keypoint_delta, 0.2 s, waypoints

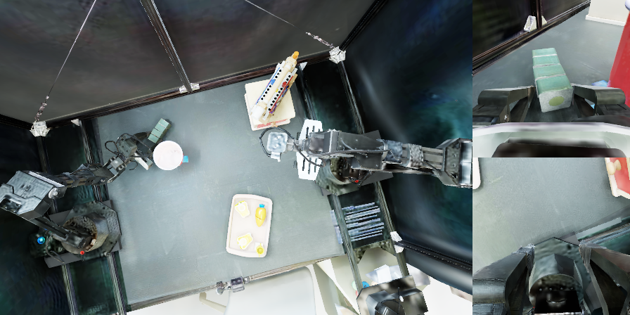R 182 748 80, -10 99 1, 15 0 99, 39. L -306 983 167, 64 38 67, 72 0 -69, 41. Camera 1002, 0 100 9, 100 0 0

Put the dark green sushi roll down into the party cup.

R500499500499501496502501504 L499469501470500528528500471
